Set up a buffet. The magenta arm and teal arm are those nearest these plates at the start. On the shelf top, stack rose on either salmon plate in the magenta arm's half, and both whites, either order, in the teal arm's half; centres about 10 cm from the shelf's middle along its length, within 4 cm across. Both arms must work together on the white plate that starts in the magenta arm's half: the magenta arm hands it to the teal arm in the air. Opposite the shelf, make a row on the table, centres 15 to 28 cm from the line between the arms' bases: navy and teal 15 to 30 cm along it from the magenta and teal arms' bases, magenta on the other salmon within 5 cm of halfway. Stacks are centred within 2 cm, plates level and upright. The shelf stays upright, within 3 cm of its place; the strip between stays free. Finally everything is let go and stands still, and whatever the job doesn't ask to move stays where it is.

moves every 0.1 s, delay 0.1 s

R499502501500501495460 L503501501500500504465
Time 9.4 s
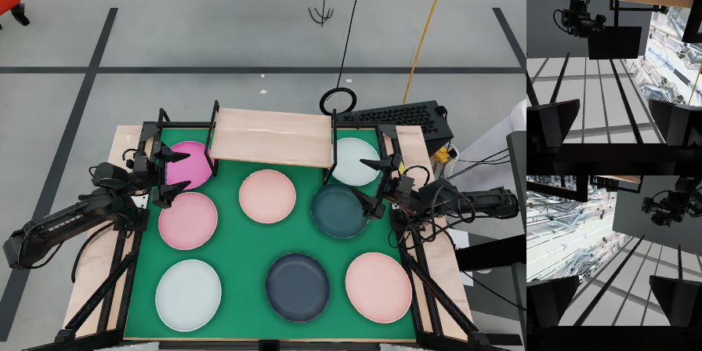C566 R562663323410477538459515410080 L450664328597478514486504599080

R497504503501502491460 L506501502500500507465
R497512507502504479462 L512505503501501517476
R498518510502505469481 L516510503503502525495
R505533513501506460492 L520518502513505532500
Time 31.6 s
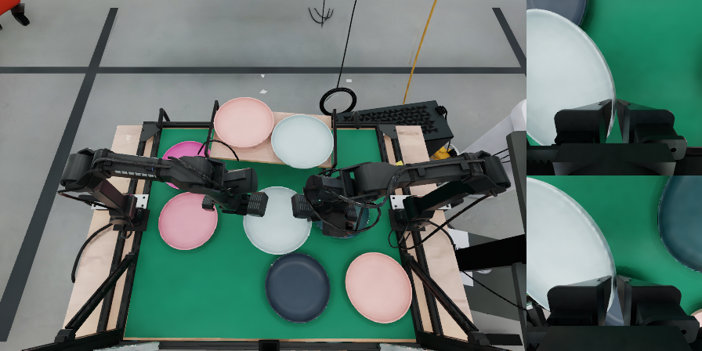C566 R533689298462591486592538500005 L487689303536593491410538521005

R500500500500500500495
R499499500500500500495
hold
R499499500
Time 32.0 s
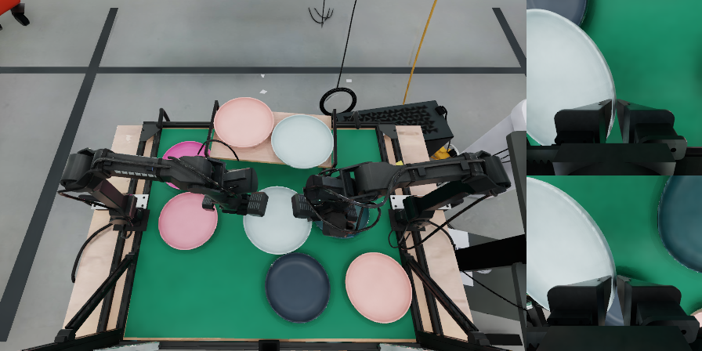C566 R533688298462591486592538500005 L487689303537593491410538521005

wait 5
L500500500500500500519
L500500500500500500519
L501500499500500500514
R502501500
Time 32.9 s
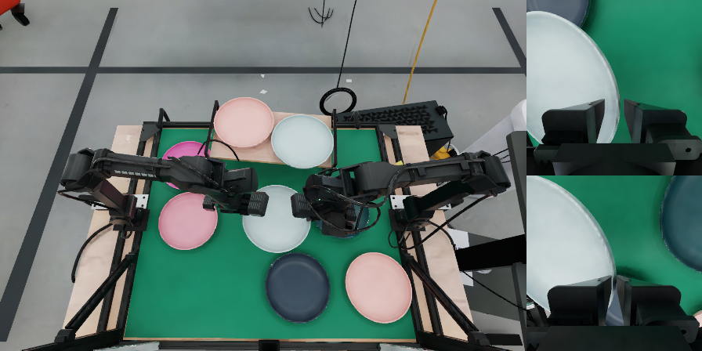C566 R532688298461591486592539499005 L488688303537592491410539521022

L496494501
L493487502
L488474502
L484464503
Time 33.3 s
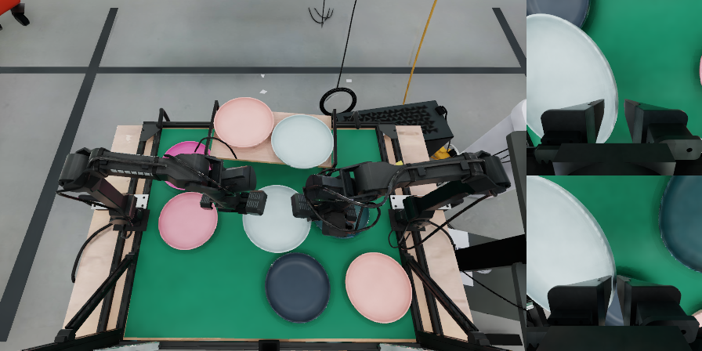C566 R533688298462591486592539499005 L486685303537593491410538521022

R504495503499504500496 L486469503
R507491506498507499496 L491478502
R514479514498510499496 L494485500500501501508
R520468520500512499496 L494486499500501501508
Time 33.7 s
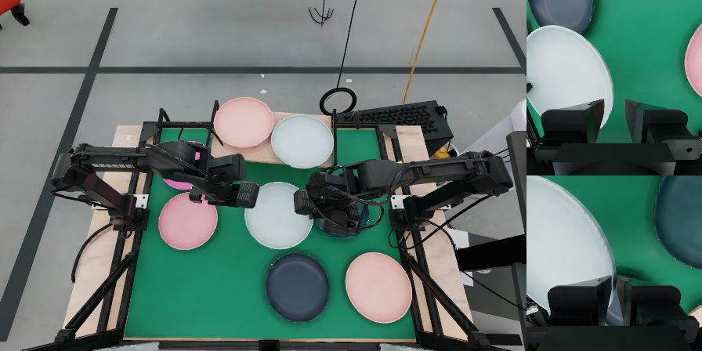C566 R536685300462591487592538491005 L481673304537593491410538521025

R519461530502515502496 L501498490500504502506
R514460536504516505496 L508510482499507503500
R508472542501525503496 L517526472499512503500
R505484544497534501496 L523535466500513503500
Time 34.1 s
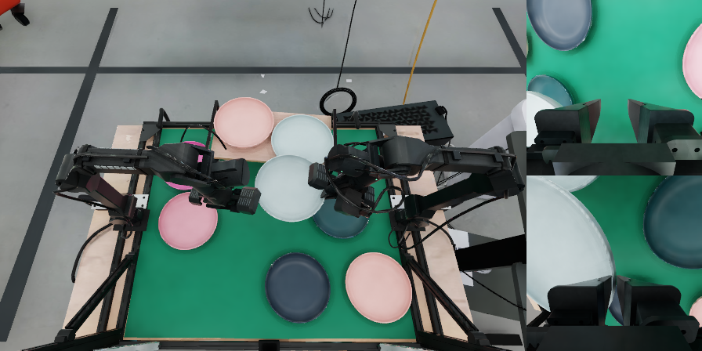C566 R542670314456590500586542471005 L484676298533594487411535529030

R504494546496539500496 L527541460500514502500
R504497547497539500496 L528543459500514500500
R504501544499534500496 L528544460499514498500
R504503540499529500496 L528545461500513498500
